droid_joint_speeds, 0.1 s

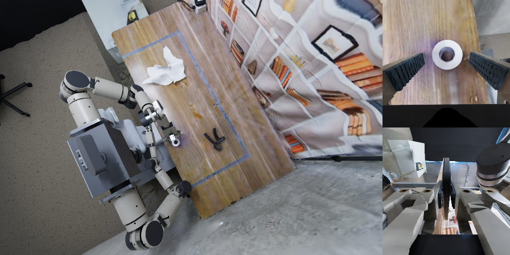R joints -51 102 -12 -78 -68 26 15, 224 176 7, 26 97 0, 0 0 100, 11. L joints -139 -115 158 -83 -41 87 9, 330 -62 30, -4 -49 -87, -100 9 0, 73. Camera 410 -151 1232, 5 10 -99, 88 -47 0

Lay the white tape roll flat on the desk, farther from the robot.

[0.00, 0.00, 0.00, 0.00, 0.00, 0.00, 0.00, 1.00, 0.10, -0.02, 0.02, 0.12, 0.09, -0.11, 0.08, 0.06]
